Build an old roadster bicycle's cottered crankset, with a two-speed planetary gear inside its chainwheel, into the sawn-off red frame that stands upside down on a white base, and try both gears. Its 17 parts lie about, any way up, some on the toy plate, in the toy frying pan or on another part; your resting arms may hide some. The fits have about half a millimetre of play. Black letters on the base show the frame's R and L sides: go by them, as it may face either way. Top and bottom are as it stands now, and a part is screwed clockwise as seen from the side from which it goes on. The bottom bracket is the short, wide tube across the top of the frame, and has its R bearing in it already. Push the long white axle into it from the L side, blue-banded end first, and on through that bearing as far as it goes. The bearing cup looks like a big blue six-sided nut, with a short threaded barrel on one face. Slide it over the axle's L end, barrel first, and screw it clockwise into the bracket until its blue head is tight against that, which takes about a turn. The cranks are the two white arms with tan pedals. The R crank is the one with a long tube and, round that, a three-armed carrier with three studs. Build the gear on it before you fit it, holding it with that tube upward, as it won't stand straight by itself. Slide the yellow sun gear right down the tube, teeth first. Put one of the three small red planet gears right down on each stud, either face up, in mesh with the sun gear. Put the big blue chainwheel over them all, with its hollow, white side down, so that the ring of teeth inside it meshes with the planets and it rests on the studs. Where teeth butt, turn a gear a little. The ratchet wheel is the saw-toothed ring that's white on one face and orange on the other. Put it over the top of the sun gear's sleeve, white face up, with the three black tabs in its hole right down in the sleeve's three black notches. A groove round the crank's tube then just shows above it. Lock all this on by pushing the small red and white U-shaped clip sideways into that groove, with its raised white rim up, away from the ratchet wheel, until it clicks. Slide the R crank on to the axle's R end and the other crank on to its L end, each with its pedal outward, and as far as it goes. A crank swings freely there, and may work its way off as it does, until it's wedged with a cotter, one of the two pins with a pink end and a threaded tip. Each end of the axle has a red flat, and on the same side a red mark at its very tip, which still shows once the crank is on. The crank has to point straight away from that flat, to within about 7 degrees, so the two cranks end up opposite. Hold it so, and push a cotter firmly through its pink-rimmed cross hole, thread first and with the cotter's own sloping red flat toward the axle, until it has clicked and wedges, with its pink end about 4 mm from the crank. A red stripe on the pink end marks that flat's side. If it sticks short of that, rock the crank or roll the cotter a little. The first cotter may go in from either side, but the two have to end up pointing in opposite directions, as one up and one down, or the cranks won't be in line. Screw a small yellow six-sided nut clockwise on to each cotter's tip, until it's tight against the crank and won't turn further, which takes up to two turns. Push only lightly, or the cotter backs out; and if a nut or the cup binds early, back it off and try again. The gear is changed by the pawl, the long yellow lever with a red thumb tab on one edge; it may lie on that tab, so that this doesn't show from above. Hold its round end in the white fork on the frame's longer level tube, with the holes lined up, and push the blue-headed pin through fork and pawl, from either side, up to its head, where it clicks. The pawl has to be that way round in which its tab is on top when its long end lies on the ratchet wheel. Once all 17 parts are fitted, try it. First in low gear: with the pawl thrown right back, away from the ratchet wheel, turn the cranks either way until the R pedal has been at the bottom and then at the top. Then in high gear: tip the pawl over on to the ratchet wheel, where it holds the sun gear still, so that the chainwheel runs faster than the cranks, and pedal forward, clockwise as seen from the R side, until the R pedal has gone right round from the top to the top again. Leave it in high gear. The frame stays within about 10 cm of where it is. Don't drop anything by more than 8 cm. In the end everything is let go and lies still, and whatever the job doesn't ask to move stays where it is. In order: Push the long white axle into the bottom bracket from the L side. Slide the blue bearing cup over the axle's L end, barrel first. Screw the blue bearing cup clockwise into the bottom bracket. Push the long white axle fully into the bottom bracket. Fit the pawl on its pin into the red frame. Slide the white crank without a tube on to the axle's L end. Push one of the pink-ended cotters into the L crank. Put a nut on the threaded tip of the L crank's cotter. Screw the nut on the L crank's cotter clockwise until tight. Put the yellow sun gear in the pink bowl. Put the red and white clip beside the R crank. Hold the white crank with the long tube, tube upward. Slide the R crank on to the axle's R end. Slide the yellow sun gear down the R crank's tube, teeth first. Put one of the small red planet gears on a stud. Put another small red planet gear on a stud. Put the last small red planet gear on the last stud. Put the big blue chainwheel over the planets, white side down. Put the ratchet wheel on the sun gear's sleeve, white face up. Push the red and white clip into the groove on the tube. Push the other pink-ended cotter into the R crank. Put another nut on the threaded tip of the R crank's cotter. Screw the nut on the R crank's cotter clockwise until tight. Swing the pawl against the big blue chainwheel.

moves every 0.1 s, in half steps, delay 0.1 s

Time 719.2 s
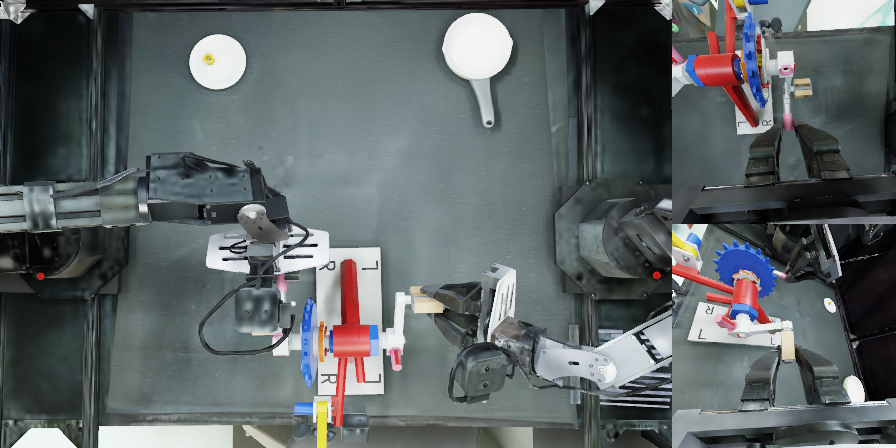C587 R528661233423558527499457590016 L479672238502588453400501497013

R500470451
R499482458
R497486463
R497490468
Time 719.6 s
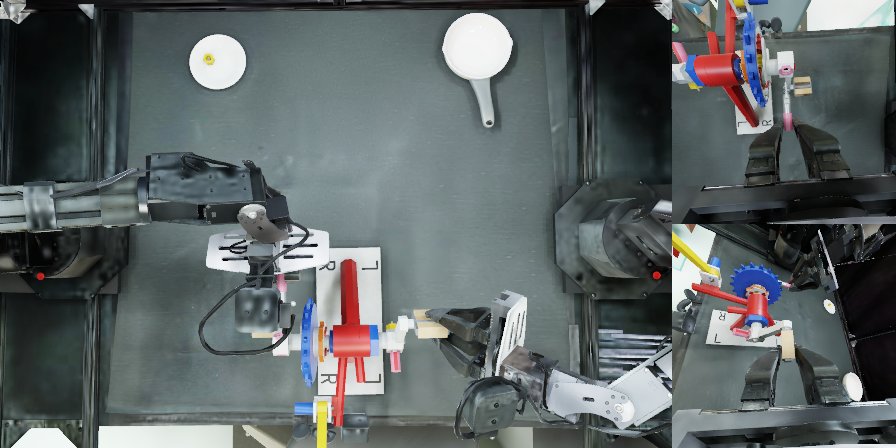C587 R528656226424559528500457590016 L479672238502588453400501497013

R497492472
R496496470
R496496470
R495496469
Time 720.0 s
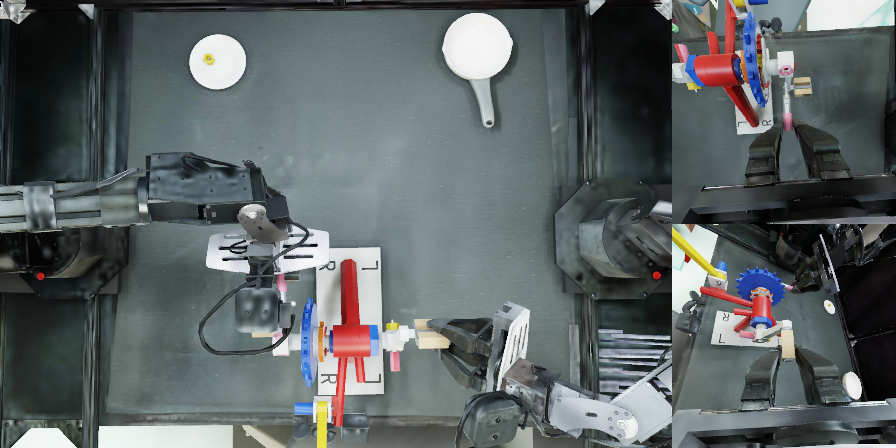C587 R528654224424559529501457590016 L479672238502588453400501497013

R495496467
R496498470
R496500475
R497502481
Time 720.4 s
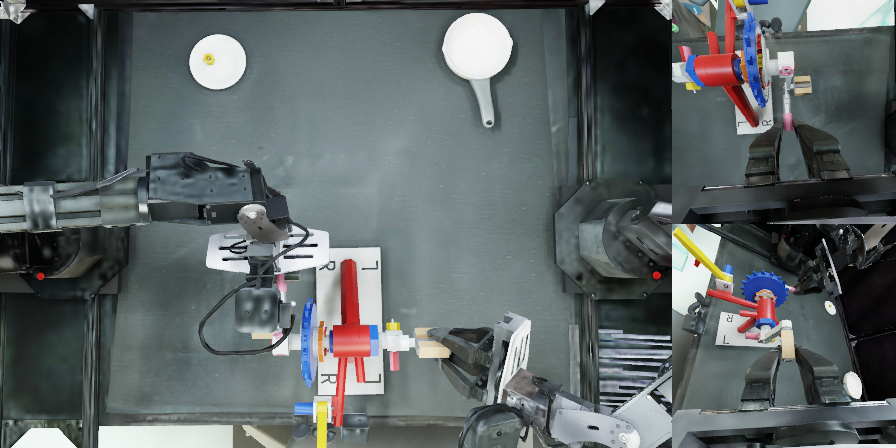C587 R528654221424559529501457590016 L479672238502588453400501497013

R496500484
R496500484
R497502486
R496500487
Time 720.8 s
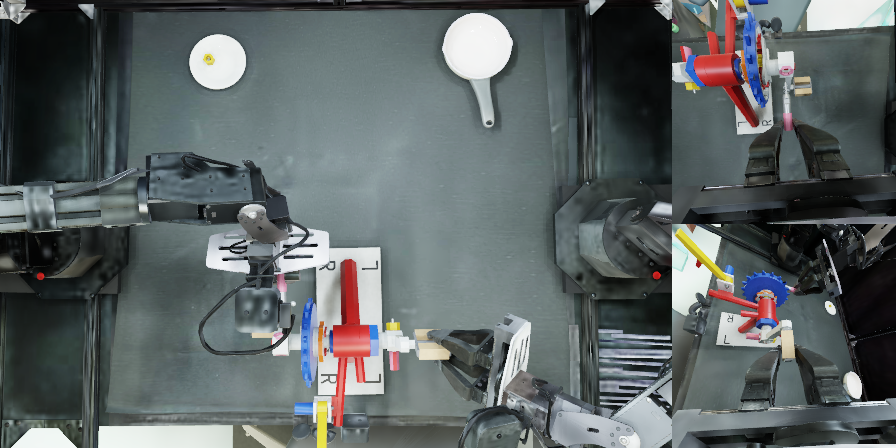C587 R528654220424559529501457590016 L479672238502588453400501497013

R497500490
R497502495
hold
hold
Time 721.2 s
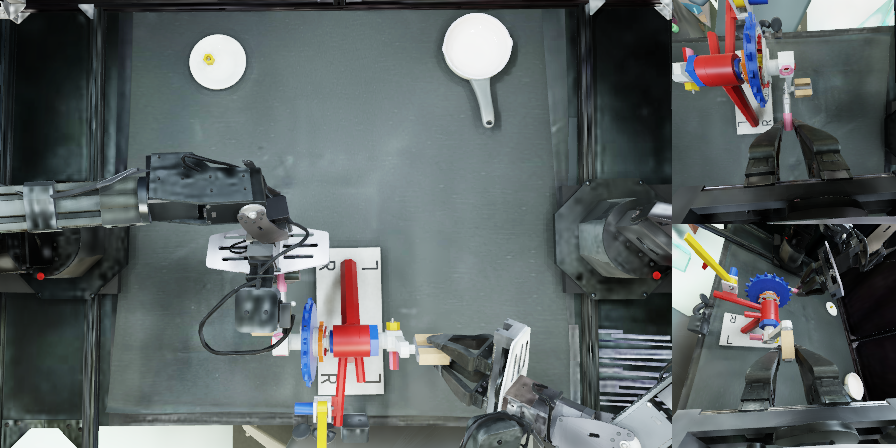C587 R528654219424559528500457590016 L479672238502588453400501497013

hold
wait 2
R499502494 L501494497511500499490
R500500487 L500490496520500499490
R500502482 L501482488524502499490
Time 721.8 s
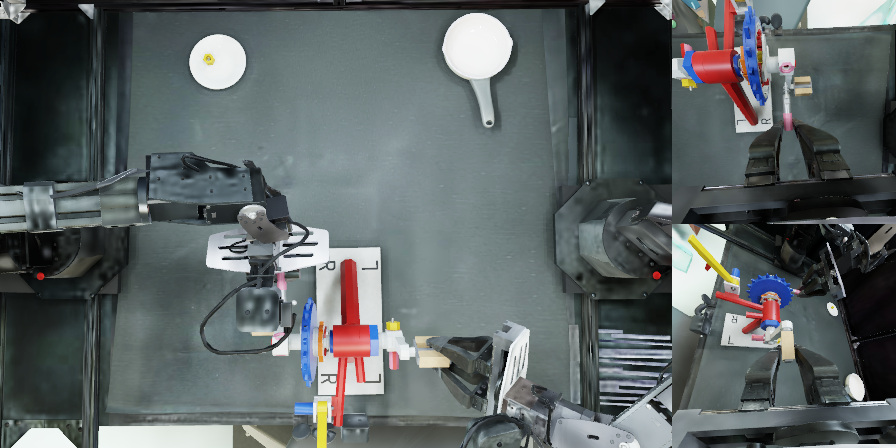C587 R528654218424559527499457590016 L479672239502590456400500496013

R500502487 L502480486524504499490
R499502489 L501480488523504497490
R502502490 L501480493521502496490
R503504487 L501480493521502496490
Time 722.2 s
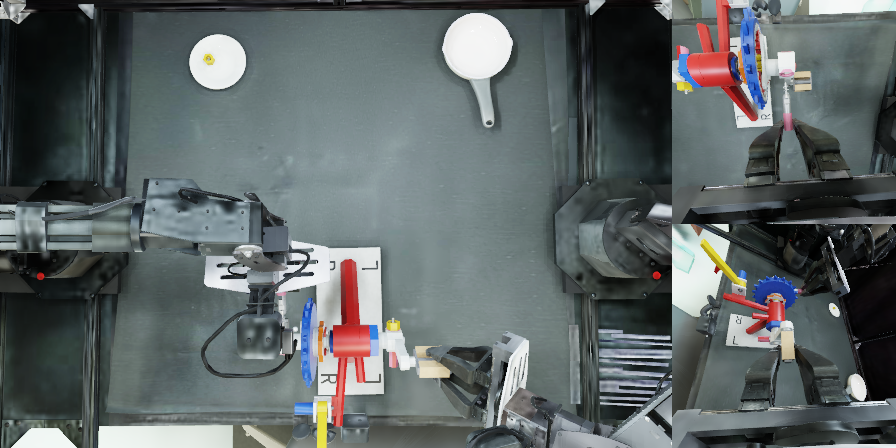C587 R528654215424559527499457590016 L479671237501595468400500497013

R500502491 L502482495514502497490
R500500496 L503486496510502497490
L502488499
L502492499
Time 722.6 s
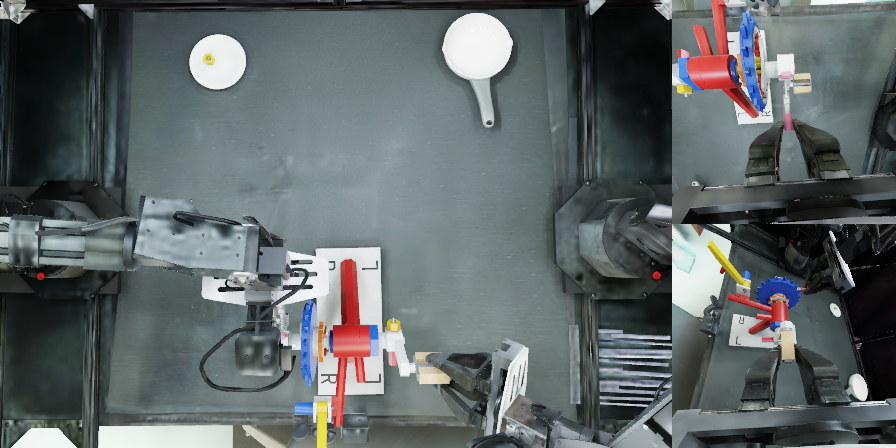C587 R528655213424559527499457590016 L479669237501597475400500497013

L502492499
L501492497
L501494497
L501496497
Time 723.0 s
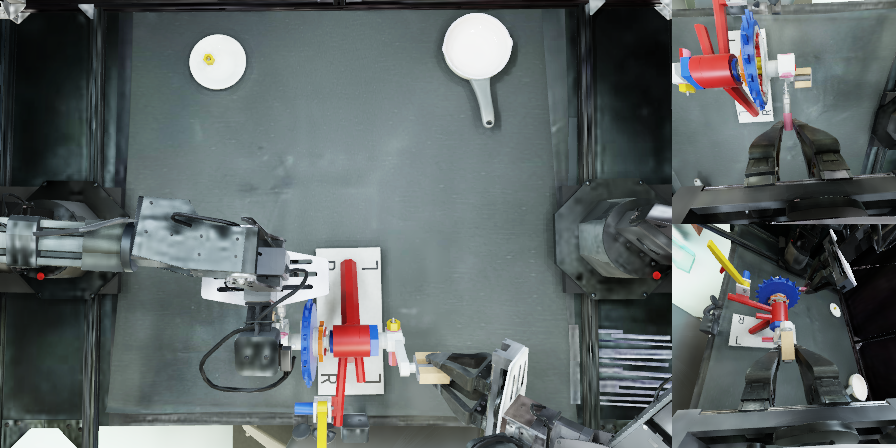C587 R528655213424559527499457590016 L479668237501597476400501497013

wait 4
L499500498
L499502494
L499504489
L498504487
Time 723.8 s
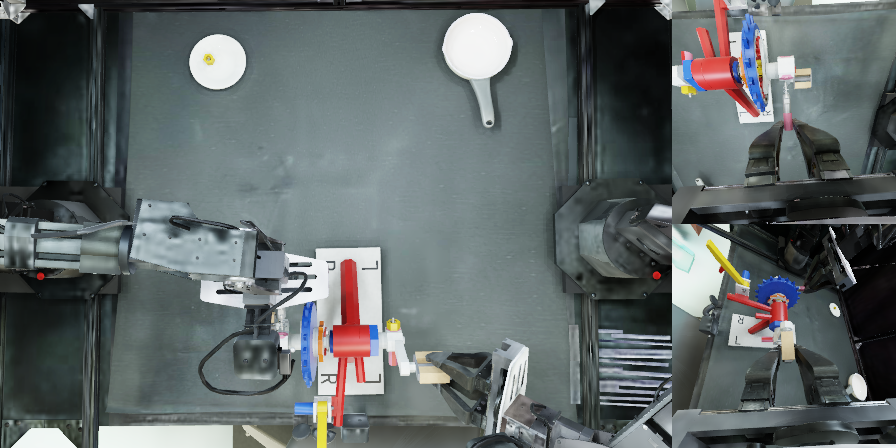C587 R528655213424559527499457590016 L479668236502597476400501497013

L501506488
L499508489
L500506491
L498508492
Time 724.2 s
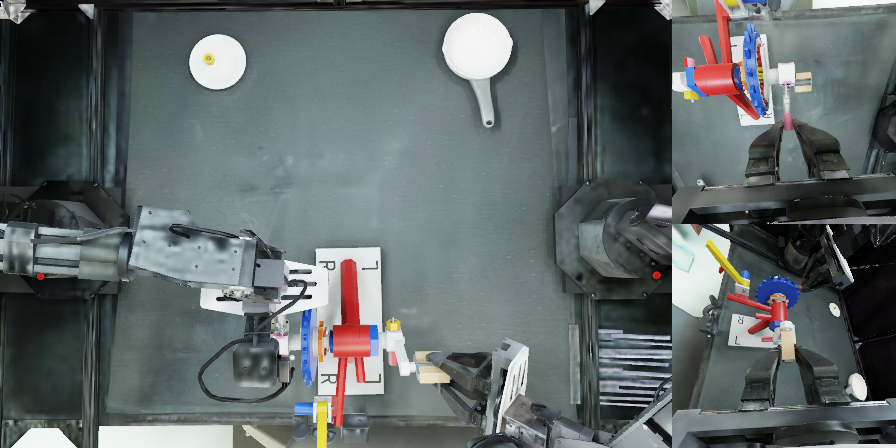C587 R528655213424559527499457590016 L479668234502597476400502498013

L499510489
L497510490
L496510493
L496510493
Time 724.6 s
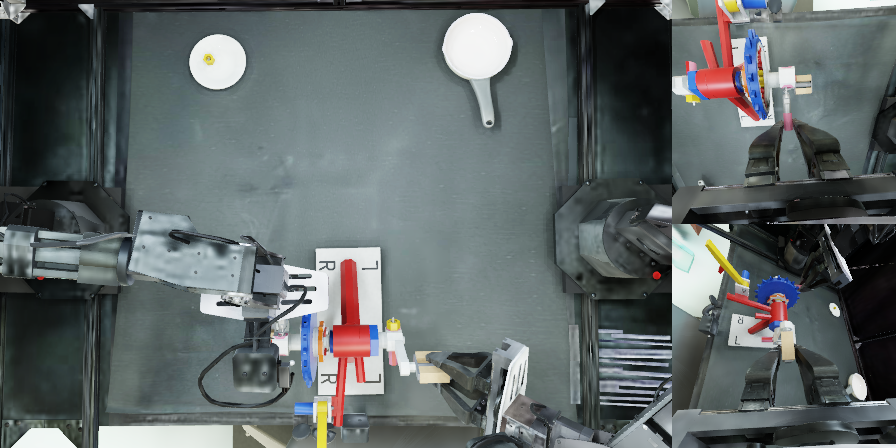C587 R528655213424559527499457590016 L479668233502597476400502497013

L497510495
L497510495
L497510495
L497510495
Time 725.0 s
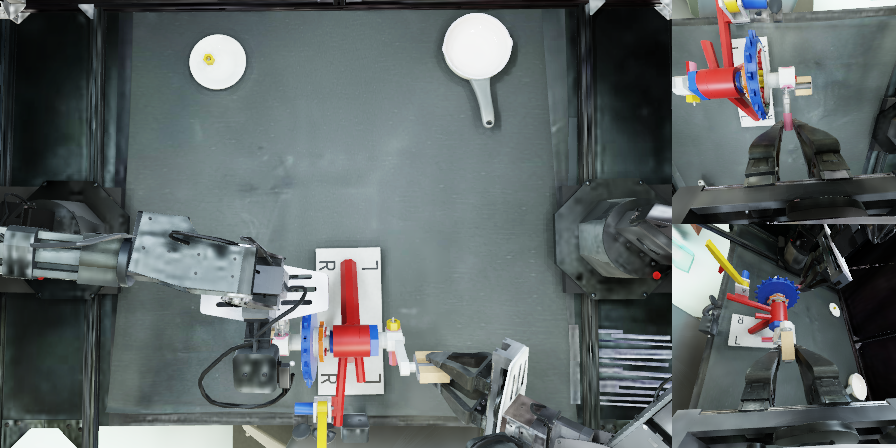C587 R528655213424559527499457590016 L479668233503597476400502497013

L496510497
L497508495
L498506496
L498506496
L499506498
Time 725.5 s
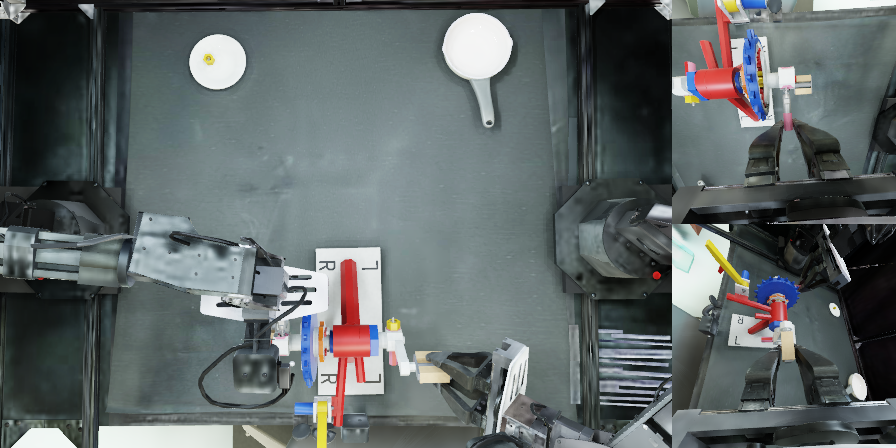C587 R528655213424559528500457590016 L479669233502597476400502497013

L498506496
L498506496
L498504496
L499506498
L497504499
L496506497
L497502499
L495502498
L496504500
L494504501
L496502500
L496504500
L496502500
L496502500
L496502497
L496502500
L496502500
L496502500
L496500500
L496498502
L496496500
L496494502
L496496504
L497496508
L499496512
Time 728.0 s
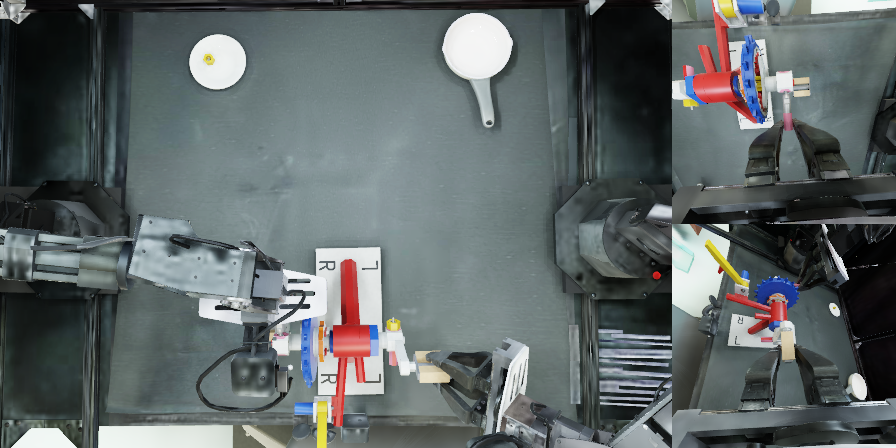C587 R528655213424559528500457590016 L478669231501597476400501498013

L501494511
L499496512
L500496509
L502496508
L501496506
L502496504
L502496504
L502496504
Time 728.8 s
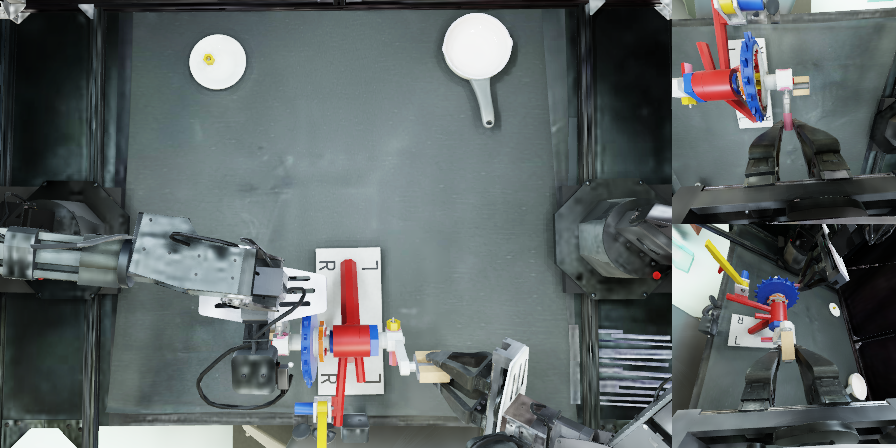C587 R528655213424559528500457590016 L478669232501597476400501498013

L501496502
L503496501
hold
hold
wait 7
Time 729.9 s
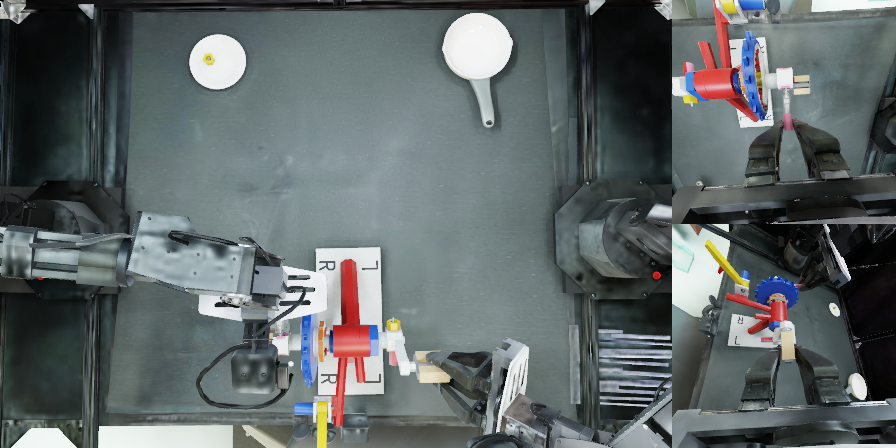C587 R528655213424559528500457590016 L478668233502597476400501498013

L499500498
L501498497
L500500496
L501500493
L500504491
L499502489
L499504489
L501504488
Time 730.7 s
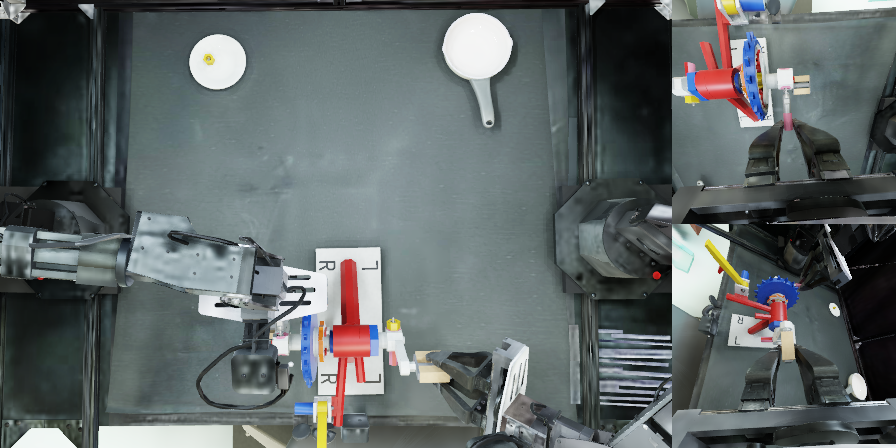C587 R528655213424559528500457590016 L479668232502597476400501497013

L499504489
L499504489
L500504491
L500504491
L498504492
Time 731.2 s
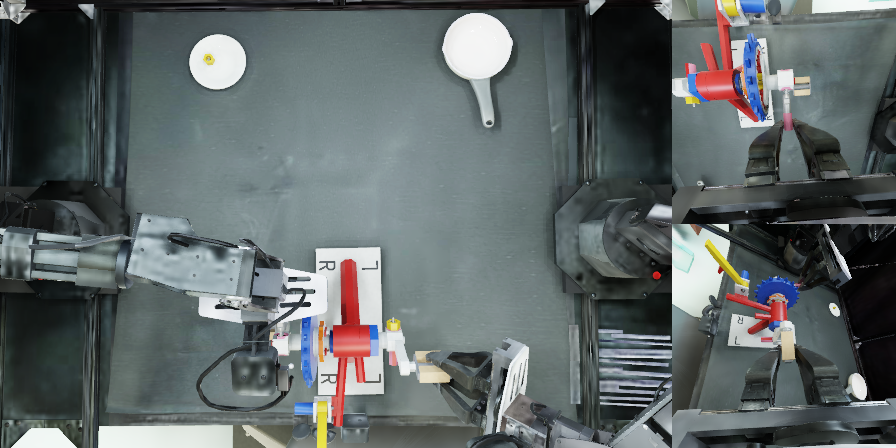C587 R528655213424559528500457590016 L479668232502597476400501497013

L498504492
L500504496
L501502497
L499504498
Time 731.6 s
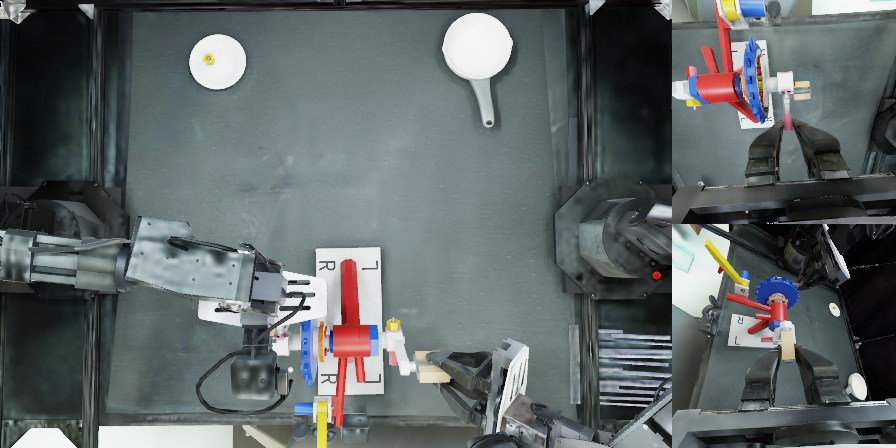C587 R528655213424559528500457590016 L479668231502597476400501498013

hold
hold
hold
hold
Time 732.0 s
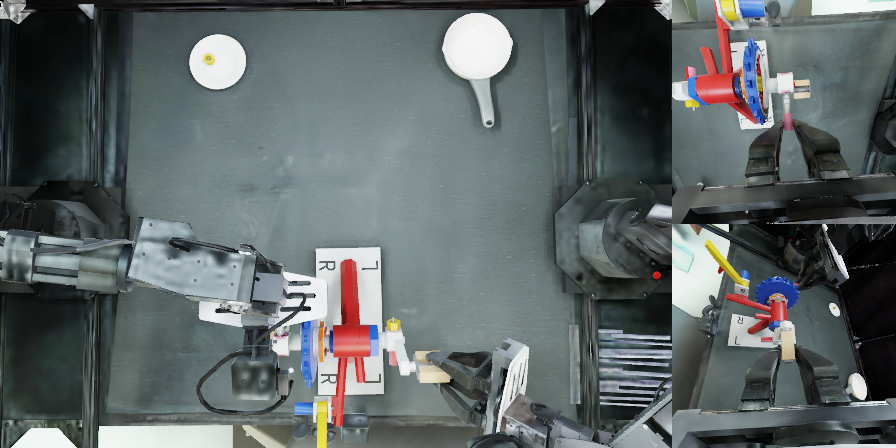C587 R528655213424559528500457590016 L479668231502597476400501498013

L502500499
L500502496
L502500495
L501502493
L500502491
L501502493
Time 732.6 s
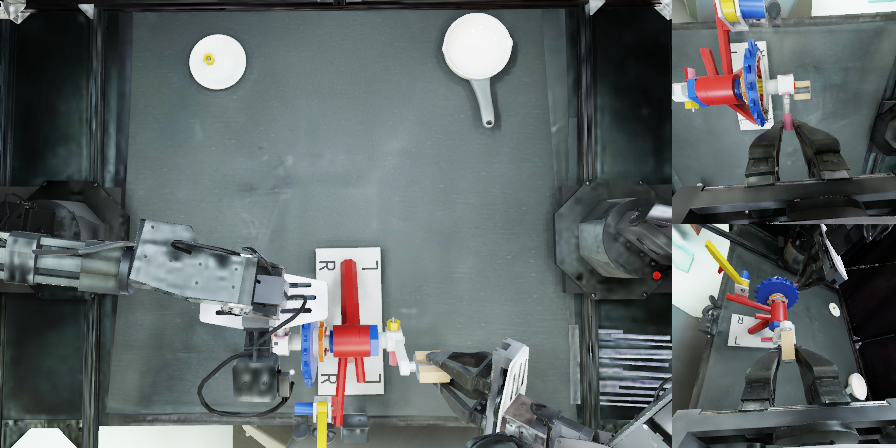C587 R528655213424559528500457590016 L479668230501597476400501497013

L502502495
hold
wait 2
L500500496
L499502494
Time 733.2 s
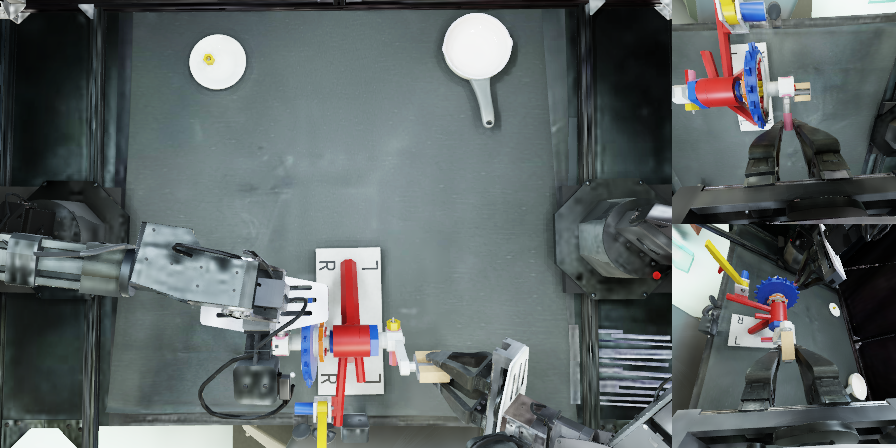C587 R528655213424559528500457590016 L479669229501597476400501497013

L499502494
L501500493
L499500494
L499500494
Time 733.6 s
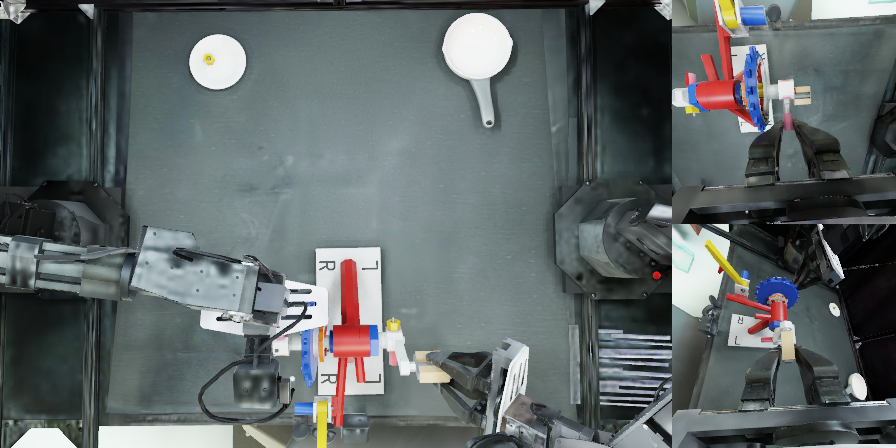C587 R528655213424559528500457590016 L479669228501597476400501497013

L500500496
hold
hold
hold
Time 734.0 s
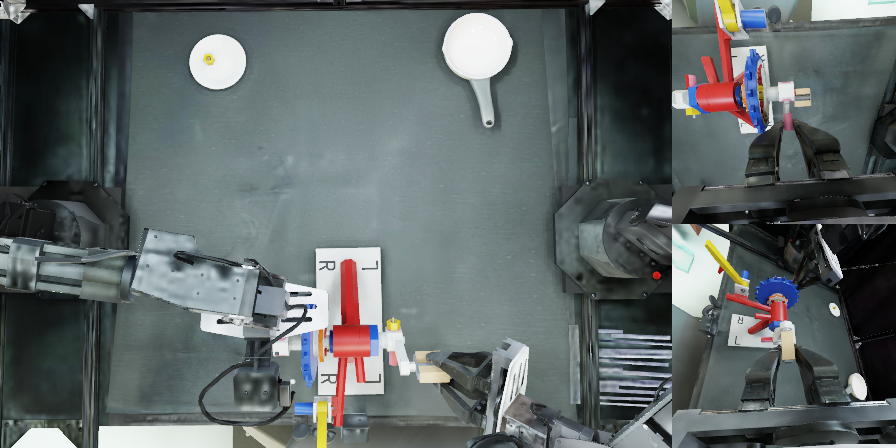C587 R528655213424559528500457590016 L479669227501597476400501497013

hold
L499500498
L498502496
L499500494
L500500491
L500502496
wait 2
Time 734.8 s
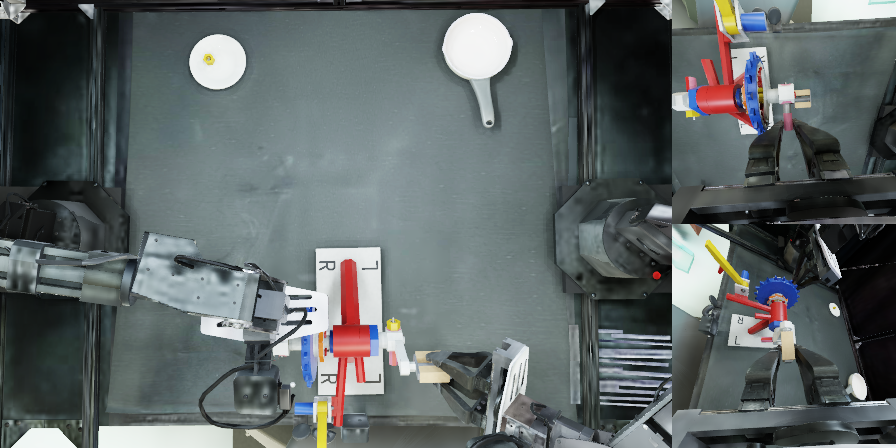C587 R528655213424559528500457590016 L479669227501597476400501497013

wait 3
L499500498498500501514
L499500498500500500510
L499500498500500500508
hold
L500500504
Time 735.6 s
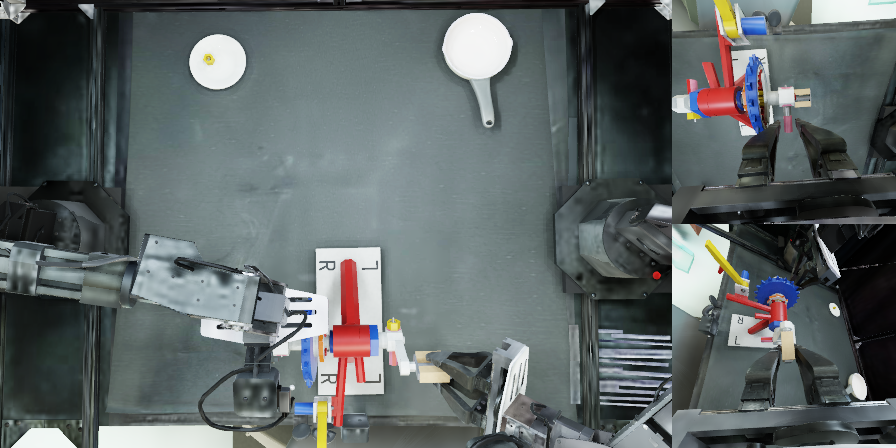C587 R528655213424559528500457590016 L479669226502597476400501498023

L500500504
L500500504
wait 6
L501468506
L500438513501498502500
L501430506504470503500
L502438495507444505500
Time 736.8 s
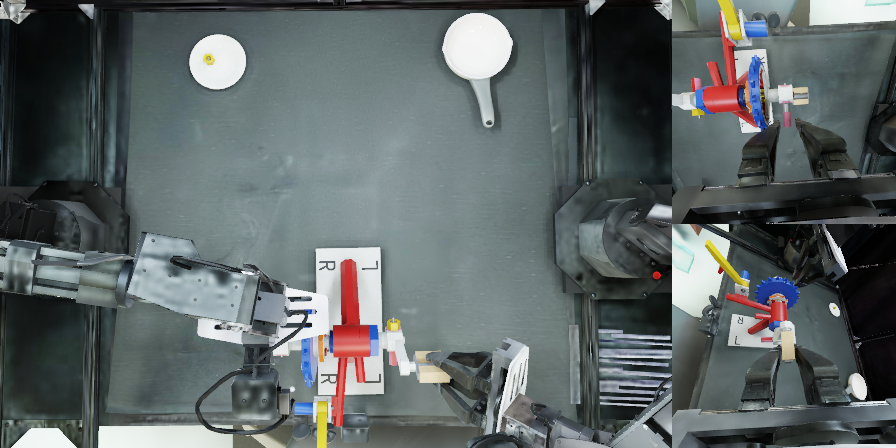C587 R528655213424559528500457590016 L479664227500597477400499494023

L503454479509432504500
L502464468512434505500
L501470466512432505478
L502476468513432507478
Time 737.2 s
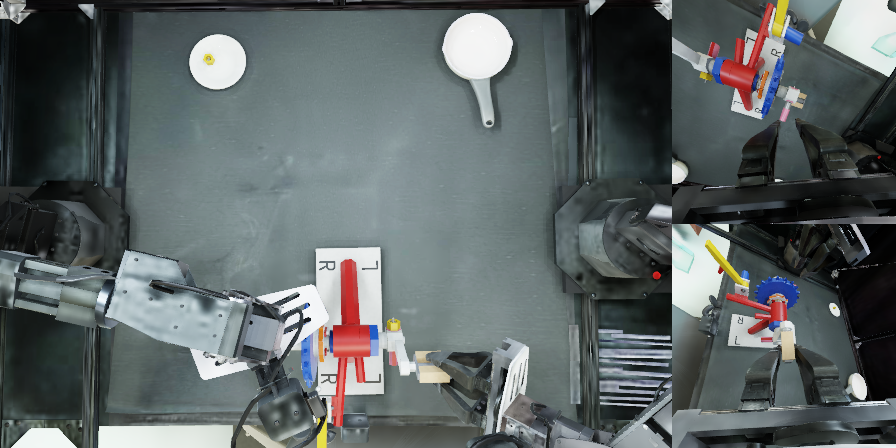C587 R528655213424559528500457590016 L479657225503599483412495452017

L503480470513432507490
L504480469513432507500
L504480469513432507500
L503480470513432509500
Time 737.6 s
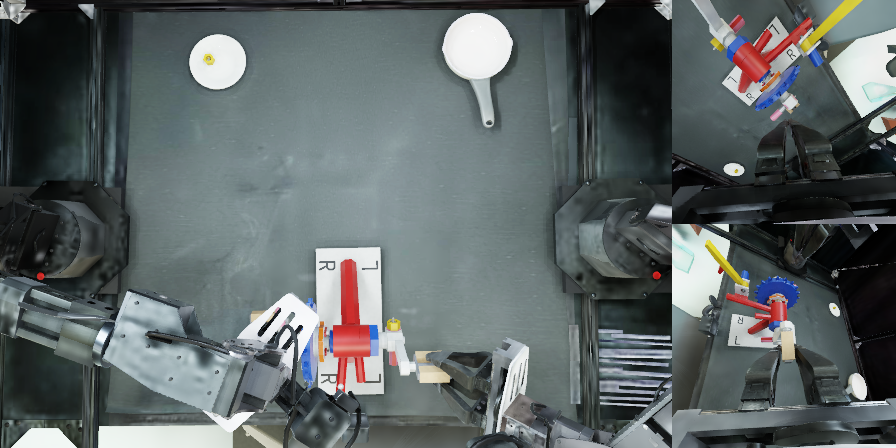C587 R528655213424559528500457590016 L479654219503600492443495418000

L503482474512444505500
L504484480509456504500
L503488487505478502500
L502494495504492498500
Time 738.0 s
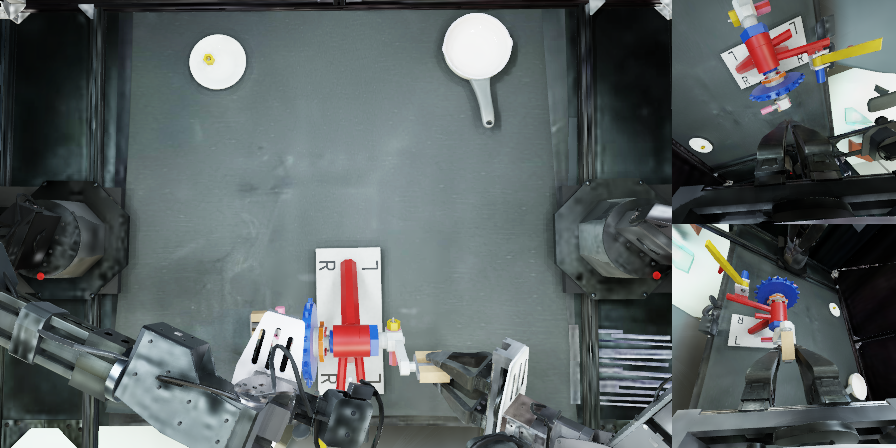C587 R528655213424559528500457590016 L478651215499600498474498403000

L502496499
L501496497
L501496497
hold
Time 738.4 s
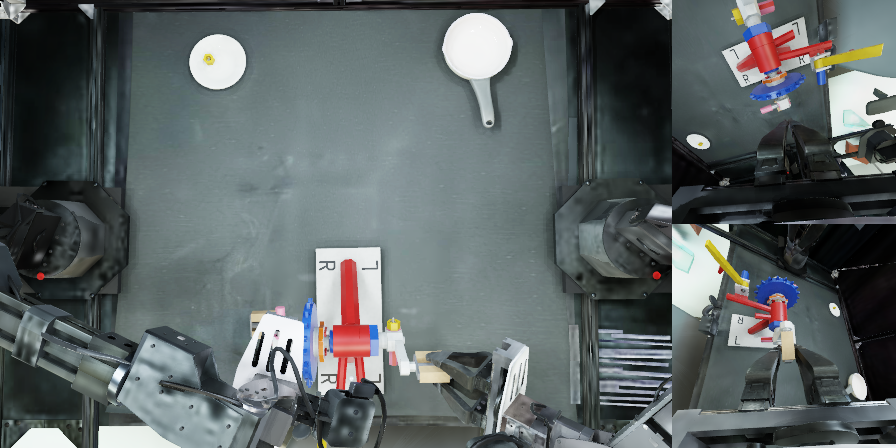C587 R528655213424559528500457590016 L479651215499600499477499403000

L499496498
hold
hold
hold
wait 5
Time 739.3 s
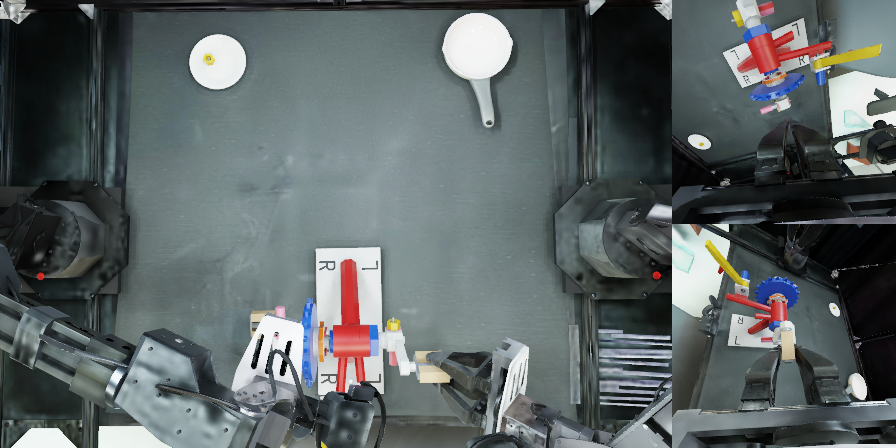C587 R528655213424559528500457590016 L479651215500600500476500403000

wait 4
R499508480
R502516463
R499528449
R499538445
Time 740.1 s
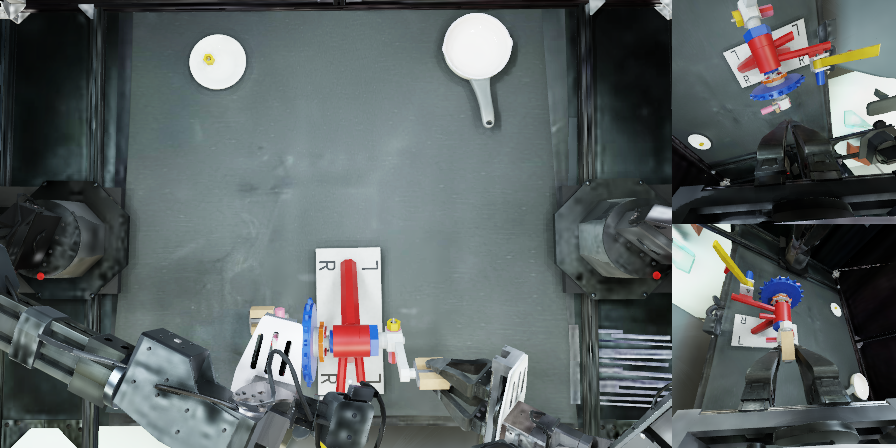C587 R528656210424559527500457590016 L479651215500600499476500403000

R500550451
R499552462
R499538476
R499536485
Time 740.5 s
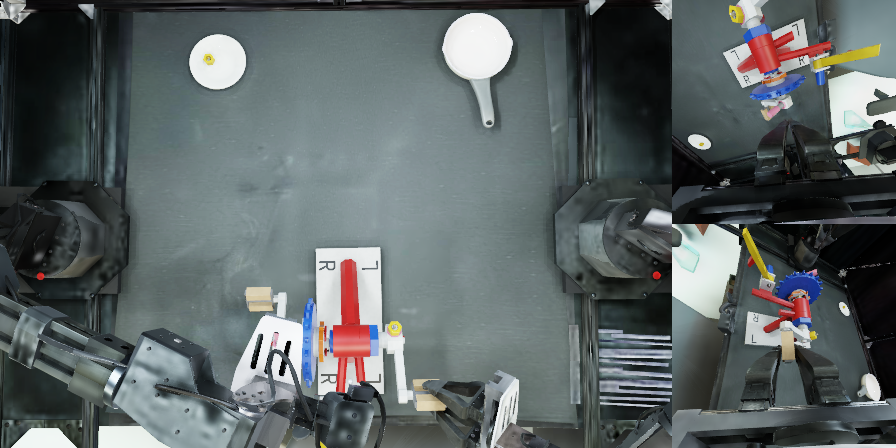C587 R528664202424559527499457590016 L479651215500600499476500403000

R498532492
R499532494
R500530496
R500520500
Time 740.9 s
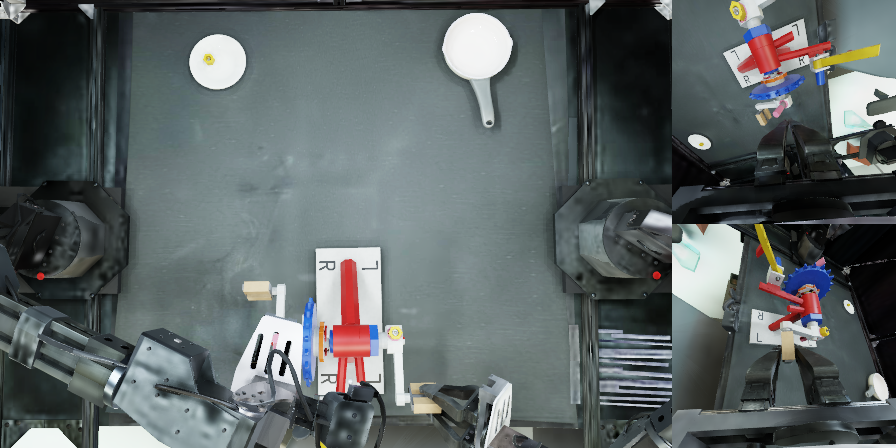C587 R528669199424559527500458591016 L479651215500600499476500403000

R501518502
R501518502
R501520502
R499520503
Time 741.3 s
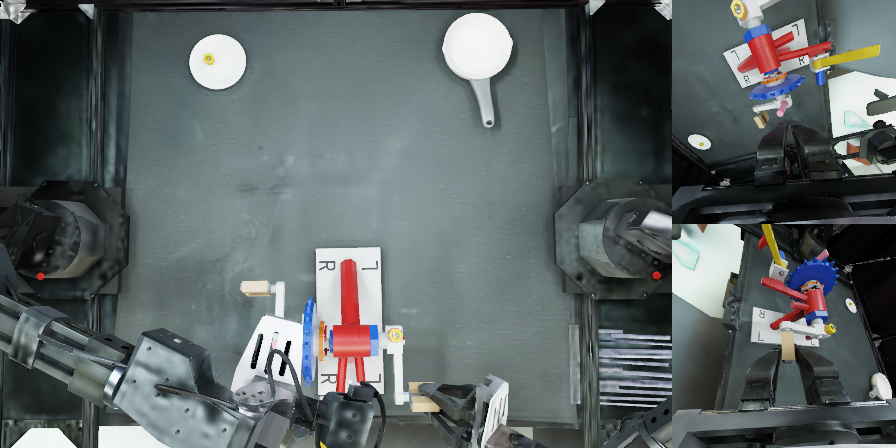C587 R528672199424559527500458591016 L479651215500600499476500403000

R500518504
R500512504
R500508504
R500504504
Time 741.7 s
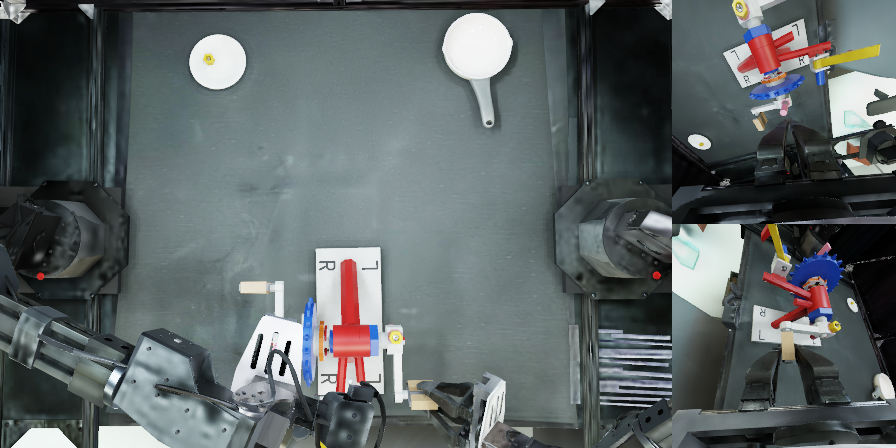C587 R528674199424559527500458591016 L479651215500600499476500403000

R502504504
R500504504
R500502504
R502504504
hold
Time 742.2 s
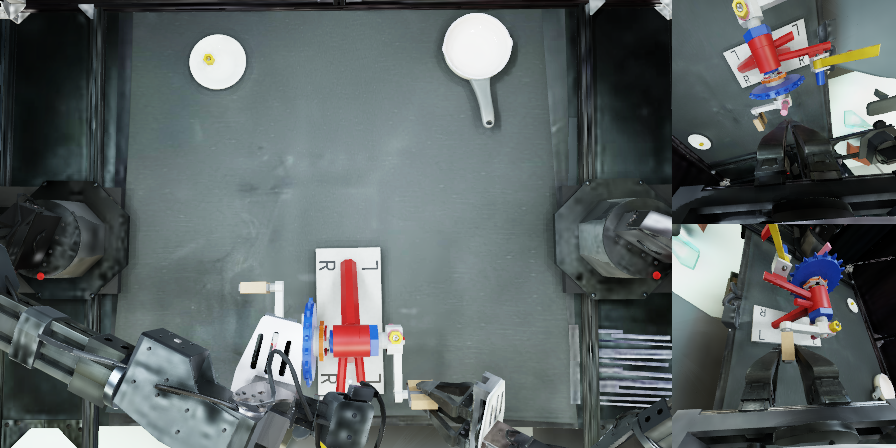C587 R528675199423558527499458591016 L479651215500600499476500403000

hold
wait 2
L501510502494500501500
L500516504489500501500
L501520506487500500500
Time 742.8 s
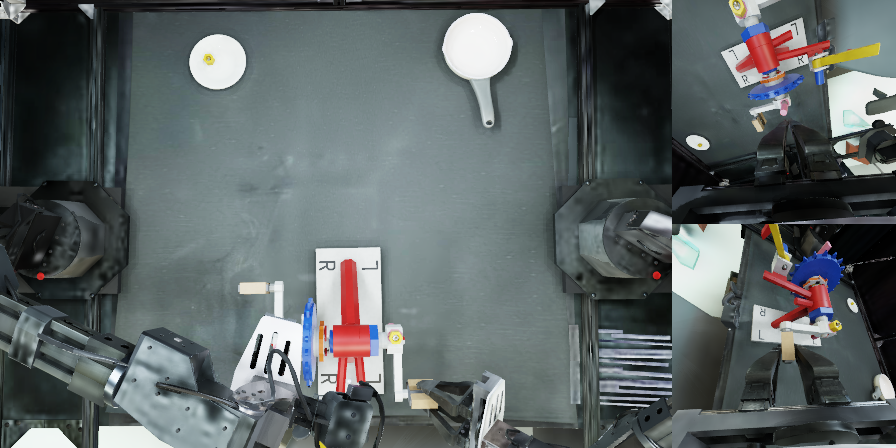C587 R528675199423558527499457590016 L478652214499600498476498403000

L503514510490498498500
L504514507490498498500
L503514505490498498500
L504516507489498501500
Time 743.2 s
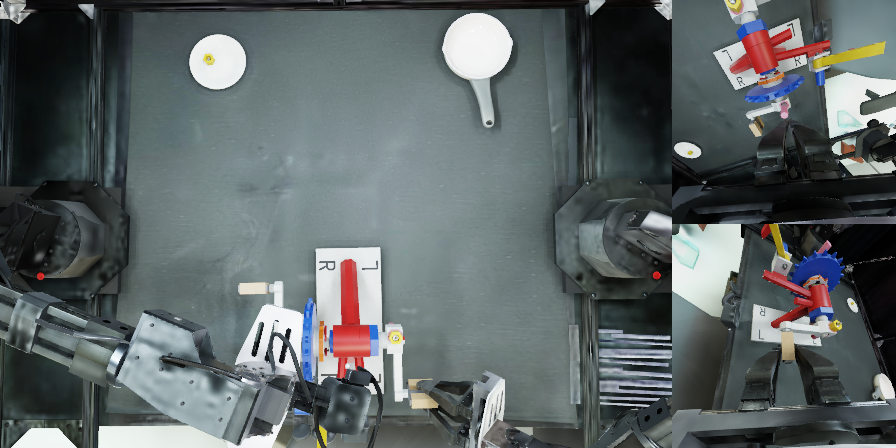C587 R528675199424559527499457590016 L478655215500600491477492403000

L504514509488498499500
L504510507493500499500
L503506505
L504500503
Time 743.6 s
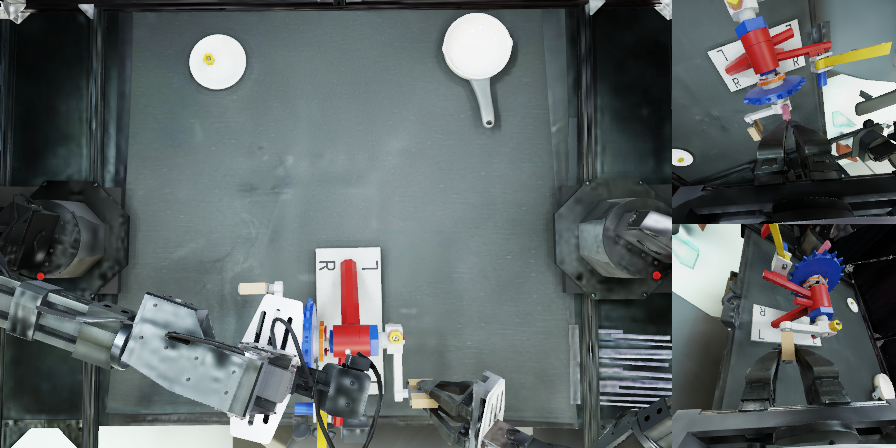C587 R528675199424559527499457590016 L478657216500599487478487403000

hold
hold
L504500503
L502500504
L502500504
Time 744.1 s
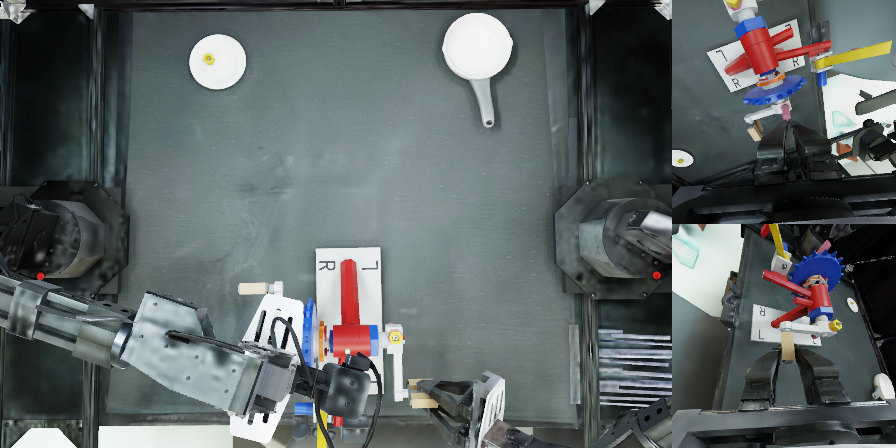C587 R528675199424559527499457590016 L478657216500599486477487404000

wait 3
L502504499
L502506499
L501508497
L500510500
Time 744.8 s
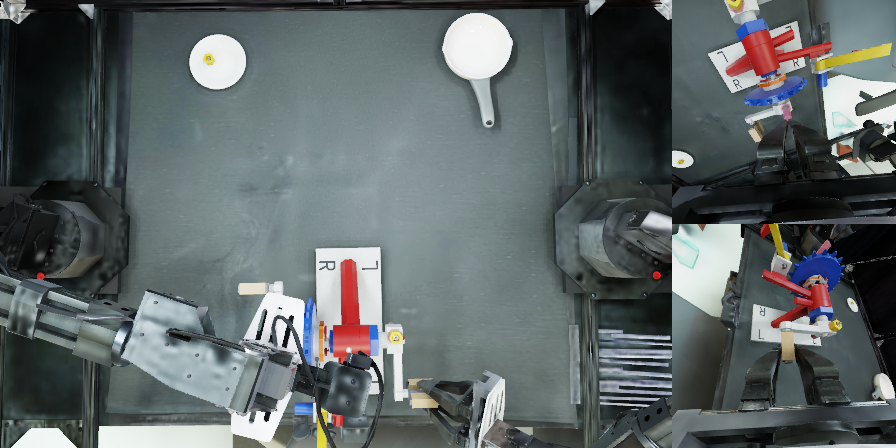C587 R528675199424559527500457590016 L479657216501599486477486404000

L499512498
L499514498
L499514498
L498512496
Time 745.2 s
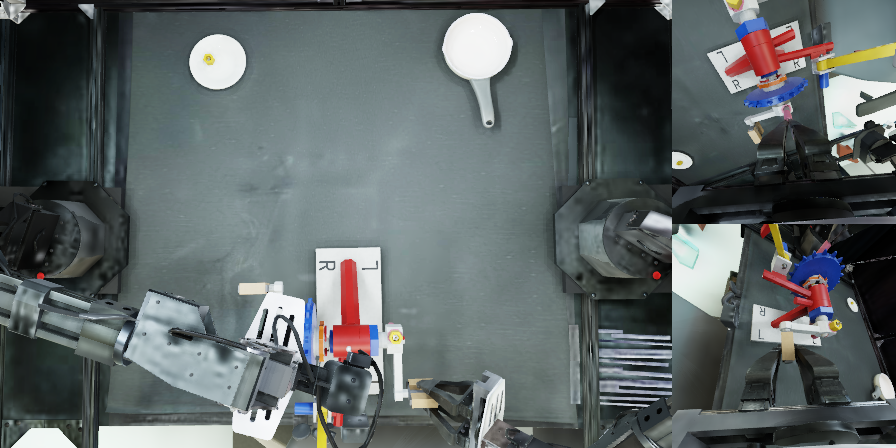C587 R528675199424559527500457590016 L479658216501599486477486404000

L498514496
L500500500500500500500
hold
hold
